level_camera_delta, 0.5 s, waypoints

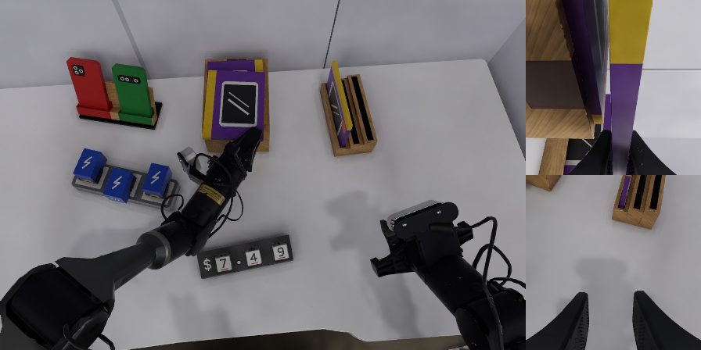R 207 621 167, -19 70 69, 93 -9 35, 29. L -17 681 351, 51 3 86, 3 -100 2, 8. Camera 799, 0 93 37, 100 0 0

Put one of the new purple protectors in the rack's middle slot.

R419453517522418442501 L501478483555519558492
